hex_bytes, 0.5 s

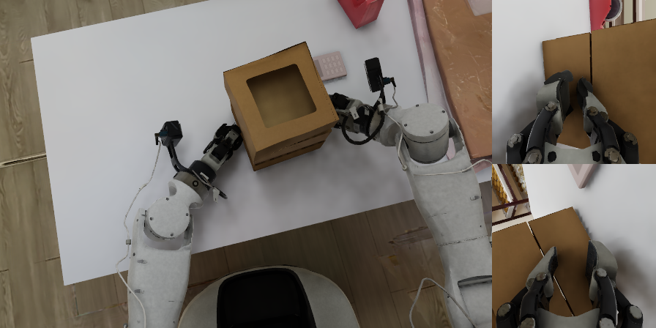R 154 835 318, -72 53 46, 41 85 -34, 36. L -25 828 255, 52 27 81, 36 -93 8, 6. Camera 881, 0 98 22, 100 0 0

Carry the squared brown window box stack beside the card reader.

85D84B7E7800800800B0A82F7AA7B5800800800F48
